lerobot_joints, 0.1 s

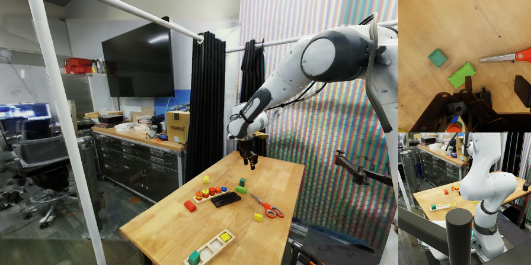R joints -8 19 -19 -116 -9 133 -83, 518 -299 179, -10 -21 -97, -89 45 -1, 54. Camera 134 461 563, 69 -68 -23, -70 -71 -1
{"j1.pos": -8.1, "j2.pos": 18.9, "j3.pos": -18.7, "j4.pos": -115.5, "j5.pos": -9.5, "j6.pos": 132.6, "j7.pos": -83.2, "grip.pos": 63}

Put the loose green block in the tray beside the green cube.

{"j1.pos": -20.9, "j2.pos": 30.7, "j3.pos": -10.1, "j4.pos": -102.7, "j5.pos": 1.3, "j6.pos": 134.0, "j7.pos": -118.2, "grip.pos": 64}
